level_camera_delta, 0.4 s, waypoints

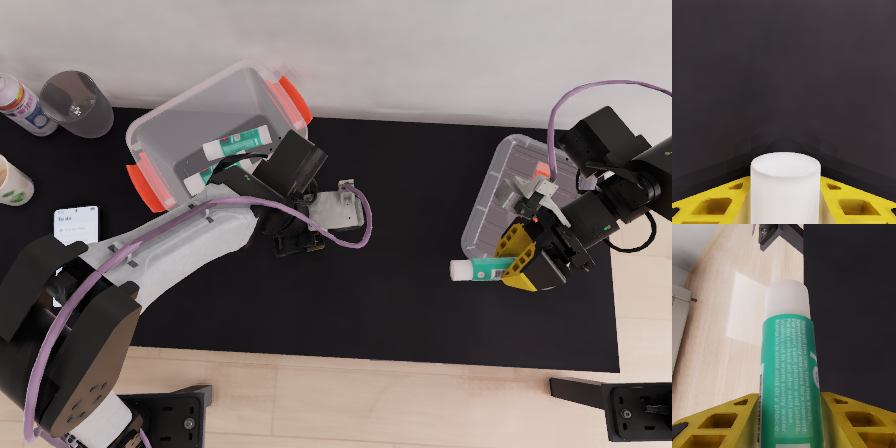R 220 620 91, -76 45 -47, -1 71 70, 29. L -34 758 179, 33 94 6, 16 1 -99, 27. Camera 771, 0 97 23, 100 0 0

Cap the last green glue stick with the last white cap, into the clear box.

R493500503500499500471 L499470494497499500473
